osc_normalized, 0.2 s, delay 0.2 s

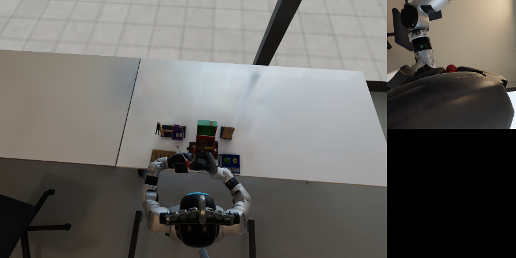R 228 33 260, -23 97 10, 12 -7 99, 16, tips -29 70 133, -27 90 124, -56 38 53. L 243 52 238, -29 -42 86, 60 -78 -18, 25, tips 29 66 128, 30 98 124, 58 42 50. Camera 26 15 1137, 40 1 -92, 3 -100 0

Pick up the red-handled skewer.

[0.000, 0.000, 0.000, 0.000, 0.000, 0.000, 1.00, 0.000, 0.000, 0.000, 0.000, 0.000, 0.000, 0.000, 0.000, 0.000, -0.017, -0.025, 0.049, 0.000, -0.003, -0.002, 0.45, 0.000, 0.000, 0.000, 0.000, 0.000, 0.000, 0.000, 0.000, 0.000]
